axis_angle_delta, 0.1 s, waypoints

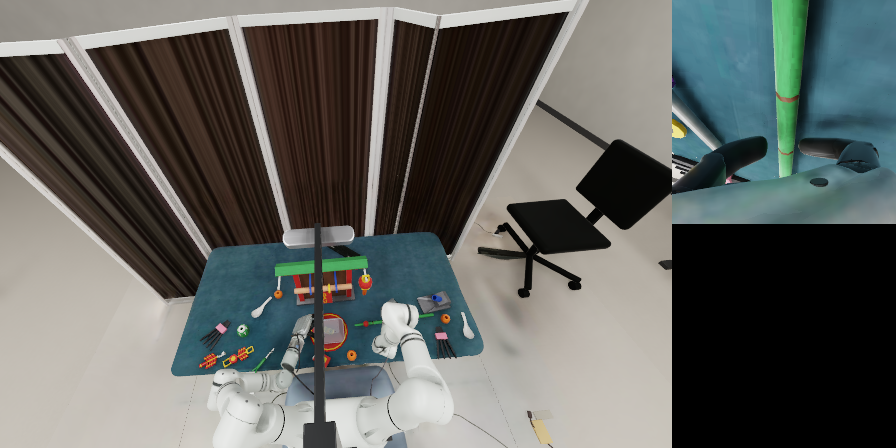R 406 -305 24, -16 -49 -86, 97 7 -22, 25, tips 2 103 110, -9 123 136, -14 82 80, -29 82 69, -48 84 66. L 380 54 55, 2 -86 -51, 100 3 -1, 74, tips -2 81 126, 11 145 140, 14 82 76, 29 81 63, 47 85 58. Camera -106 -20 1255, 69 -2 -73, -7 -100 -4

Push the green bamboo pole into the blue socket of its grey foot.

right position: 0.0 -0.3 -0.9; rotation: -0.76 -0.45 0.46 0.2; gripper: 3.1; thumb: 0.0 0.0 -0.1; index: 0.0 -0.1 0.0
left position: 0.0 0.0 0.0; rotation: -0.57 0.35 -0.74 0.5; gripper: 2.9; thumb: 0.0 -0.1 0.1; index: 0.0 -0.1 0.0; middle: 0.0 0.0 0.0
